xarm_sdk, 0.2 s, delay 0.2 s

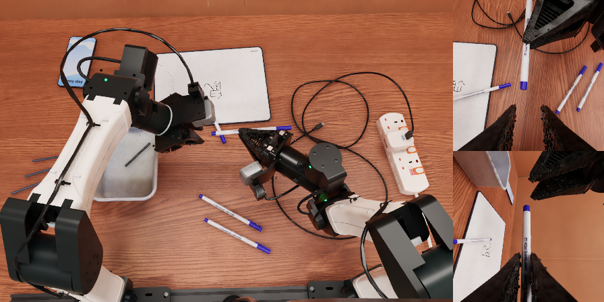R 323 -21 164, 61 79 -9, 12 2 99, 8. L 320 75 178, 2 -64 -77, -100 -7 3, 23. Camera 7 24 905, 35 -1 -93, -3 -100 0
right.set_servo_cartesian([322.9, -20.6, 163.7, 95.0, -4.9, 141.8])
right.set_gripper_position(73)
left.set_servo_cartesian([320.2, 74.5, 178.4, 177.5, -39.6, -84.3])
left.set_gripper_position(214)

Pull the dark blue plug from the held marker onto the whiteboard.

right.set_servo_cartesian([321.2, -20.7, 174.2, 93.2, -3.0, 143.4])
right.set_gripper_position(16)
left.set_servo_cartesian([322.6, 70.2, 180.0, 178.6, -39.8, -85.3])
left.set_gripper_position(220)
